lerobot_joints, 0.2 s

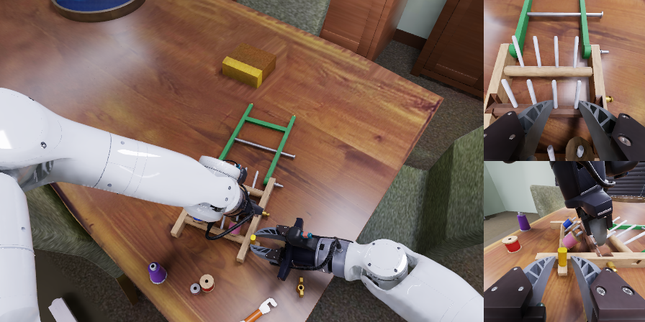R joints -33 -48 -10 -81 54 -15 31, 399 69 42, 7 93 -37, 100 -7 0, 25. L joints -14 -53 46 -105 -145 7 42, 484 142 35, 42 -4 -90, -7 -100 1, 36. Camera 84 6 804, 56 18 -81, 30 -95 0
{"right_j1.pos": -32.8, "right_j2.pos": -48.4, "right_j3.pos": -9.9, "right_j4.pos": -81.1, "right_j5.pos": 53.6, "right_j6.pos": -14.8, "right_j7.pos": 31.1, "right_grip.pos": 30, "left_j1.pos": -13.8, "left_j2.pos": -52.9, "left_j3.pos": 46.1, "left_j4.pos": -104.8, "left_j5.pos": -144.8, "left_j6.pos": 7.1, "left_j7.pos": 42.4, "left_grip.pos": 44}

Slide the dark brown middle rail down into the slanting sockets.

{"right_j1.pos": -32.8, "right_j2.pos": -48.4, "right_j3.pos": -9.9, "right_j4.pos": -81.1, "right_j5.pos": 53.6, "right_j6.pos": -14.8, "right_j7.pos": 31.1, "right_grip.pos": 31, "left_j1.pos": -13.8, "left_j2.pos": -53.1, "left_j3.pos": 46.1, "left_j4.pos": -104.8, "left_j5.pos": -144.9, "left_j6.pos": 7.2, "left_j7.pos": 42.8, "left_grip.pos": 60}
